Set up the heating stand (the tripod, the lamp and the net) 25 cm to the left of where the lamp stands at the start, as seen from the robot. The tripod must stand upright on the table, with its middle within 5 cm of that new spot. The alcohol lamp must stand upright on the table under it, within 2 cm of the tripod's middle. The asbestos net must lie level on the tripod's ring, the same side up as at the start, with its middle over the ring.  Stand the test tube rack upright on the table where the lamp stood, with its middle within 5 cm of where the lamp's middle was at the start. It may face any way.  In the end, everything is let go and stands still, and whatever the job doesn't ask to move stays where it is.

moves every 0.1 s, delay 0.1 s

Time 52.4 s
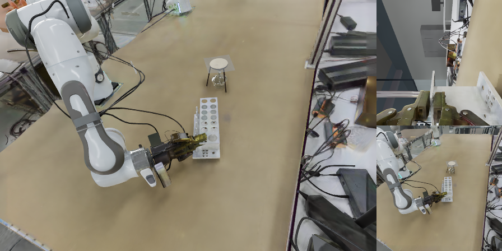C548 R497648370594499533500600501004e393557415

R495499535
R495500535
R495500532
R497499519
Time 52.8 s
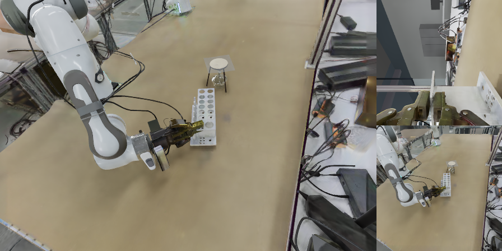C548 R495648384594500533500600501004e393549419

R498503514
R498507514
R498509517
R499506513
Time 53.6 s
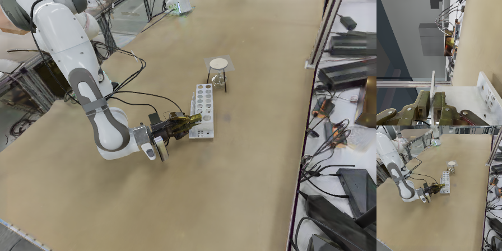C548 R494651394595500533499600501004e393547421

R500508502
R501507501
R501505501
R501503500499500499528
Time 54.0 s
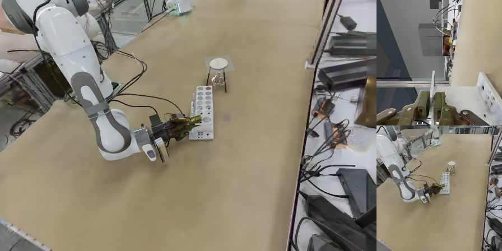C548 R493654395595501532499600501004e394549420

R500501500499500499528
R500501500500500500527
R499501500500500500519
R499502500500500500513
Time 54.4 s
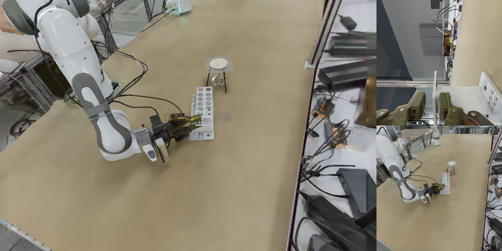C548 R494655395595500532500600500023e394549420

R499502500500500500506
hold
hold
hold
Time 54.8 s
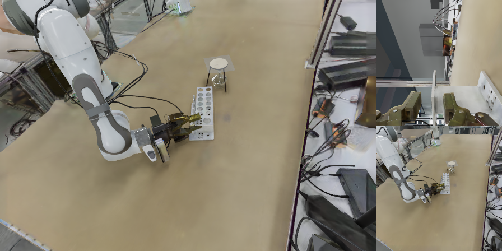C548 R494655395595500532500600500032e394550420

hold
R489500497
R479500493
R468497489
R467495490
R471495492
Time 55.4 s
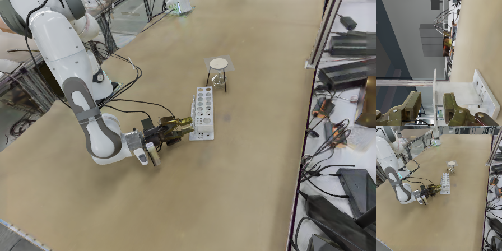C548 R484655391595500532500600500032e391549419

R483497497
R488481498500499501531
R489463498500499501531
R490467497500500501529
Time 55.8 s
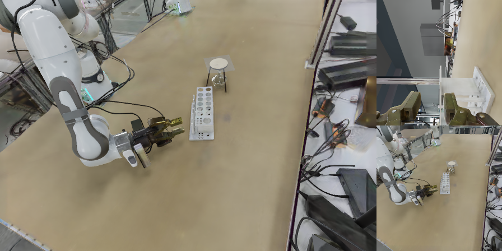C548 R477650389594500533500600500038e387546419

R495487500500500500522
R500507504500500500515
R502504502500500500509
R501497498
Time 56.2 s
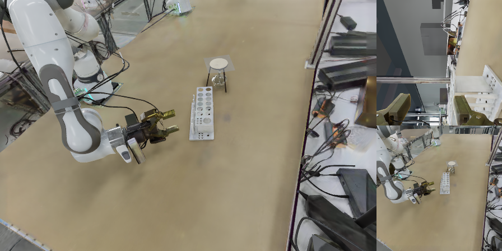C548 R475644389594500533500600500063e385541422

R501498499
hold
hold
hold
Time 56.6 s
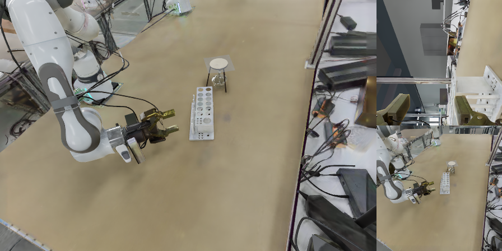C548 R475644388594500533500600500064e384541423

hold
hold
hold
hold
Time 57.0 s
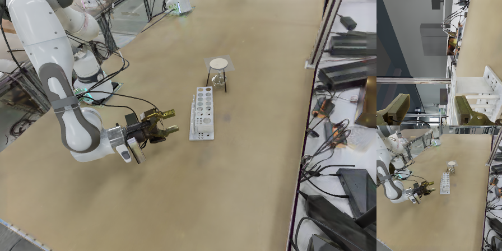C548 R475644388595500533500600500064e385541423

hold
hold
hold
hold
